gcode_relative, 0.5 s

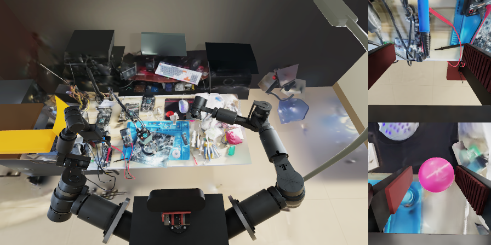R 631 -85 37, 47 1 -88, 0 -100 -1, 60. L 370 470 168, 0 1 -100, 2 -100 -1, 86. Camera -108 -28 1204, 52 0 -86, -2 -100 -1

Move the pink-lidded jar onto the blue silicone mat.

T1 G91 G1 X0.0 Y0.1 Z-2.8 A0.1 B0.0 C0.3 S5.7
